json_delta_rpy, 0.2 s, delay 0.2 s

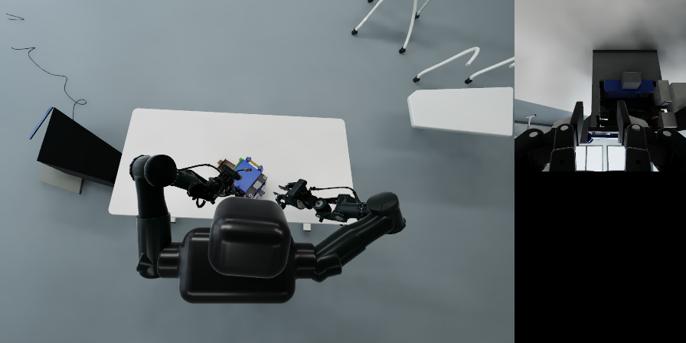R 300 -148 132, 43 56 -71, -79 61 0, 36. L 308 52 154, 28 -22 -93, -62 -79 0, 25. Camera 10 -45 1283, 31 0 -95, 2 -100 1

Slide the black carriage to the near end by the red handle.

{"left": {"position": {"x": -0.8, "y": 0.2, "z": 0.2}, "rotation": {"roll": 0.0, "pitch": 0.2, "yaw": -0.1}, "grip": 0.44}}
